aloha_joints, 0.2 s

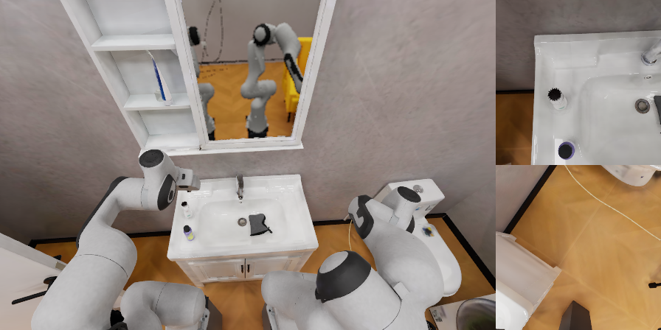R joints -10 -24 -50 -147 -23 129 58, 214 -579 262, 0 0 -100, -82 -57 0, 78. L joints -9 -40 8 -151 8 126 42, 388 218 396, 26 1 -96, -5 -100 -3, 77. Camera -122 -40 1116, 65 -4 -76, -7 -100 0
[-0.157, -0.706, 0.134, -2.637, 0.140, 2.198, 0.732, 0.99, -0.173, -0.416, -0.868, -2.572, -0.404, 2.251, 1.016, 1.00]

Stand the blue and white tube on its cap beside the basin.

[-0.319, -0.733, 0.251, -2.517, 0.284, 2.281, 0.682, 1.00, -0.173, -0.416, -0.868, -2.572, -0.404, 2.251, 1.016, 0.99]
